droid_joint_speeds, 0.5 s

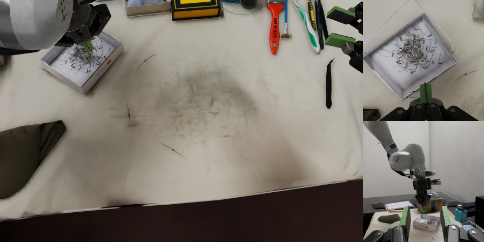R joints 67 -76 -111 -143 25 117 -126, 410 -261 246, 16 95 27, 99 -17 0, 44. L joints -45 6 27 -146 -16 158 -25, 470 159 96, 12 -10 -99, 38 -91 14, 0. Camera -10 -3 841, 39 -2 -92, 0 -100 2

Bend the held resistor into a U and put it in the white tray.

[0.00, 0.00, 0.00, 0.00, 0.00, 0.00, 0.00, 0.50, 0.09, 0.16, -0.07, 0.03, -0.21, 0.07, 0.19, 1.00]
